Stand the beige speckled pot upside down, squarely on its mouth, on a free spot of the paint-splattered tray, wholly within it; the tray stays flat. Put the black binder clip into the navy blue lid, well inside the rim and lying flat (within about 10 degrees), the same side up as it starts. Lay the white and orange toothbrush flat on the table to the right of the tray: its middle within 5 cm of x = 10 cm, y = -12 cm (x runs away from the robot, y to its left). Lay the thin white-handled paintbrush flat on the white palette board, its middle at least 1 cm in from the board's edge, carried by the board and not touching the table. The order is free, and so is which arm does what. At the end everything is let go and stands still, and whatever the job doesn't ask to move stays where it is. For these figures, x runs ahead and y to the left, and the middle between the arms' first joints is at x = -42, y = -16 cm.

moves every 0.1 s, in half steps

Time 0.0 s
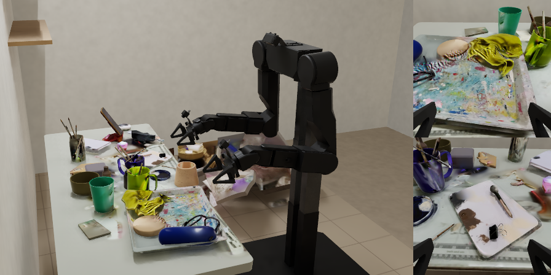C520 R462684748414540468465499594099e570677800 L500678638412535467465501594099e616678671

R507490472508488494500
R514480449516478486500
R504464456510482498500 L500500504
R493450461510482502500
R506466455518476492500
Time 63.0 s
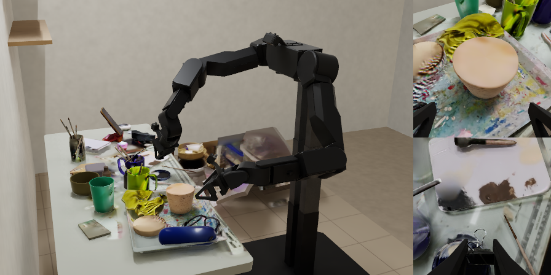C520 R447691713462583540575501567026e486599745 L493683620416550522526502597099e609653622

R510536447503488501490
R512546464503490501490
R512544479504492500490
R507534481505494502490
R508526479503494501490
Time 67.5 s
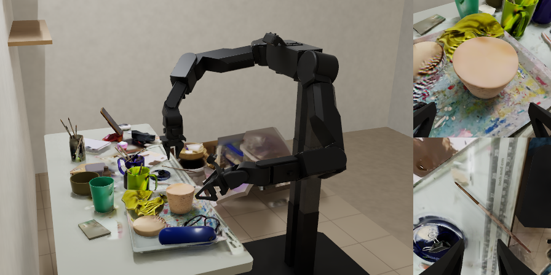C520 R462694718497600501596503528034e479599776 L493683620416550522526502597099e609653622

R518502505496596497500
R521500508495598494500
R523498502493596494500
R521496497494596496500
R523496498495596494500
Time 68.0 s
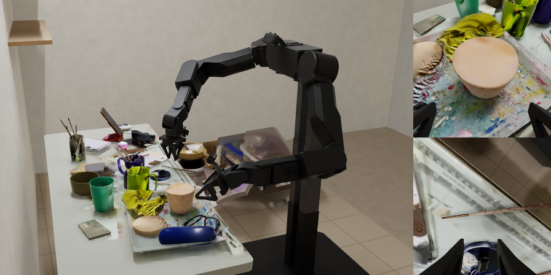C520 R462695720497600502578504437034e481608783 L493683620416550522526502597099e609653622

R520496495494596496500
R519494489494596496500
R521494484493596494500
R522494472492594497500
R518498476492598497500
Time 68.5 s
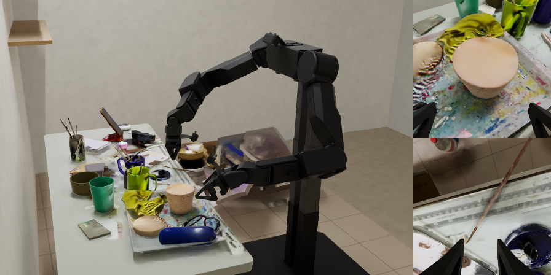C520 R463694721497600503496503400034e485621782 L493683620416550522526502597099e609653622

R514510487494568501500
R515520491495534504500
R512518501500518509500
R511506495499510503500
R504500500503512505500e482466504
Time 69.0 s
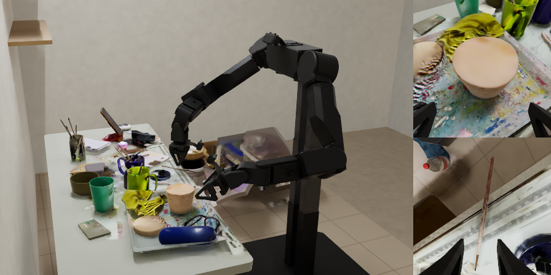C520 R469700719495600502471501404034e489632780 L493683620416550522526502597099e609653622

R471488509505514515500
R479492508500518509500
R494504507500518509500
R502508508500512504500
R506510508500508496500
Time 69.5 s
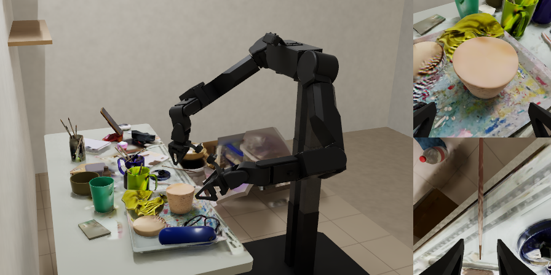C520 R467700720486599506460500408034e489632781 L493683620416550522526502597099e609653622

R498502505
R495496503
R493494503
R495494503
R496494500
R496494497
R496494497
R496494500
R495494498
R496496497
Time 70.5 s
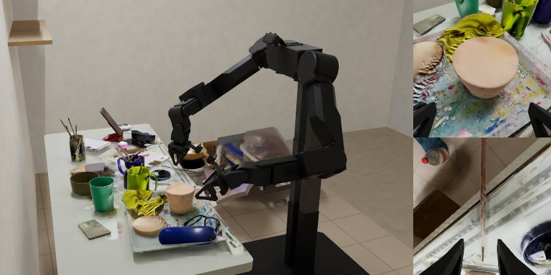C520 R467701720487599506459500409034e489632781 L493683620416550522526502597099e609653622

hold
hold
hold
R502506499
R503512496
R500512500
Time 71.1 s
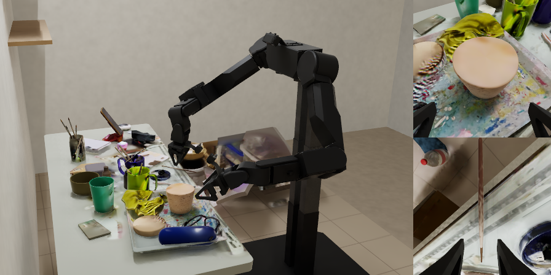C520 R467701720488599505459500409034e489632781 L493683620416550522526502597099e609653622

R498516505e487474500
R496516506e484468499
R487510515505498506500
R488514517
R494518516
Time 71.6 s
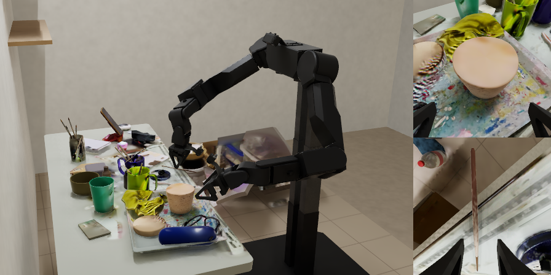C520 R468703718488599504460499408034e487628779 L493683620416550522526502597099e609653622

R495516513e489476496
R496518515e489472494
R483514521506498504500
R484512518
R493514519506502504500
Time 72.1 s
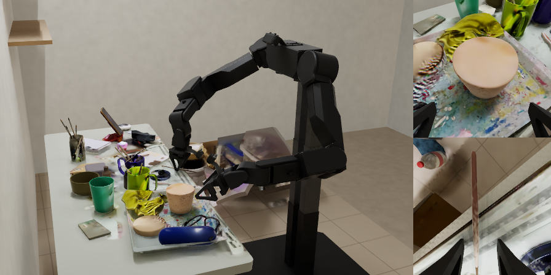C520 R468706718488599504461499408034e486624777 L493683620416550522526502597099e609653622

R499514516
R507518514e496492502
R510522513e496490500
R500500500500500500500
R500500500
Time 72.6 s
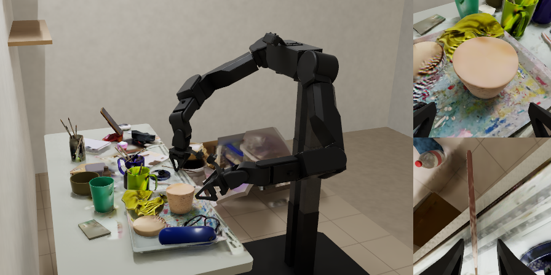C520 R468707717487599503460498409034e485622777 L493683620416550522526502597099e609653622

R501504502
R499504503
R500504504502498499490
R500502504503498501490
R495502504502500504480
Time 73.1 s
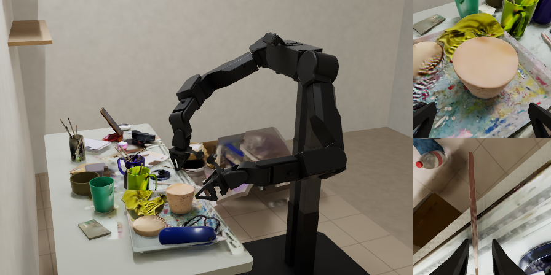C520 R468707718487599503460498408020e485622777 L493683620416550522526502597099e609653622

R501502502500500500486
R503502501500500500484e496486495
R501502502500500500493e493484494
R501488506
R504476505
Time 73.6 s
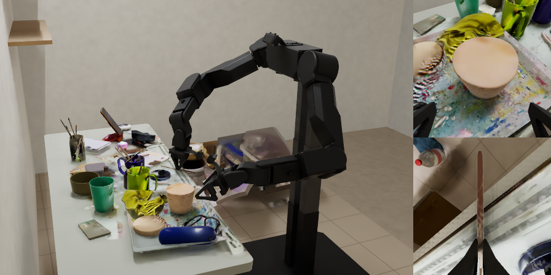C520 R468706718486599504459499409005e484620777 L493683620416550522526502597099e609653622

R510446502
R513420499
R505438491494498501496e486462518
R498470490495498503496e488468503
R503494501
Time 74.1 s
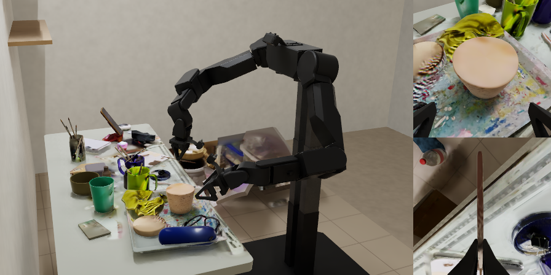C520 R468695718486599504459498409005e482616780 L493683620416550522526502597099e609653622

R512502501
R511500499
R511500499
R504500503
hold
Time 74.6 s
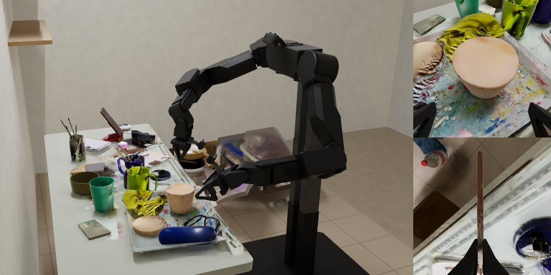C520 R470696719487599504460498408005e482616780 L493683620416550522526502597099e609653622

hold
hold
R499496498
hold
hold
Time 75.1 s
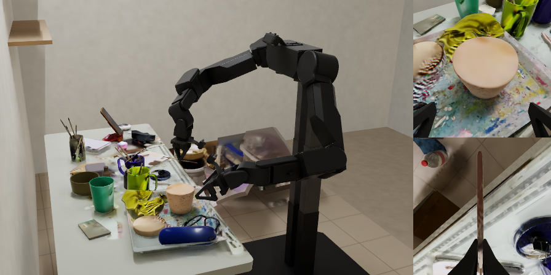C520 R470695719487599504460498408005e482614781 L493683620416550522526502597099e609653622

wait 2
R485500511500484500496
R473500523500468500496
R464492537503466501496
R462492538504462505496e485424501
R469496537504462505496
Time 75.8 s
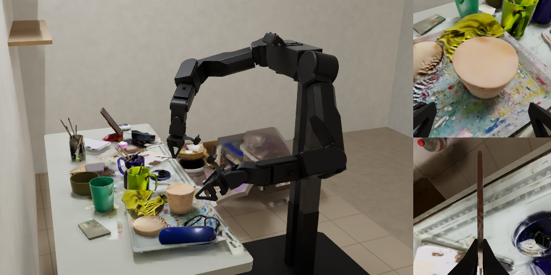C520 R463695724487599499486497401005e480604781 L493683620416550522526502597099e609653622

R469498539504460503496
R470502540504462500496
R466500545505464502496
R464500537504464503496
R464500537504464503496
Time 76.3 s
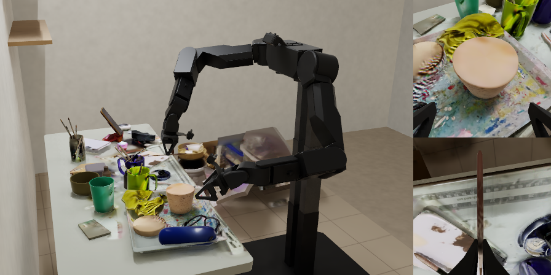C520 R455695731488599494522497403005e478592783 L493683620416550522526502597099e609653622

R460502537504466503496e502498528
R453502537504468503496e503510534
R451506532500472500496
R454518533504470503496
R448518531506468504496e501524513
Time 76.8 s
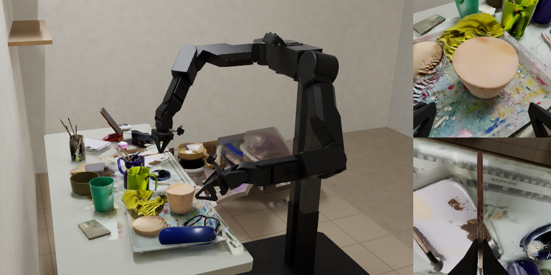C520 R446694736489599491556498417005e479591787 L493683620416550522526502597099e609653622

R440512528505470502496e503532516
R437518521500476500496
R439524520504474503496
R452520516504486505496
R466528507504488505496e503544492
